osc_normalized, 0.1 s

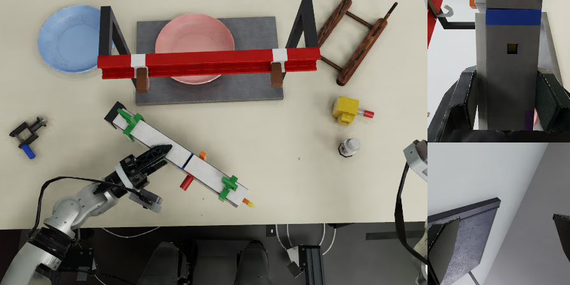R 291 -355 449, 71 -10 69, -65 26 71, 83. L 322 72 129, 58 -82 3, 3 -1 -100, 41. Camera 136 -21 830, 28 1 -96, 2 -100 0

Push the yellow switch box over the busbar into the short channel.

[0.019, -0.113, -0.077, 0.200, -0.002, -0.035, -0.83, 0.000, 0.000, 0.000, 0.000, 0.000, 0.000, 1.00]
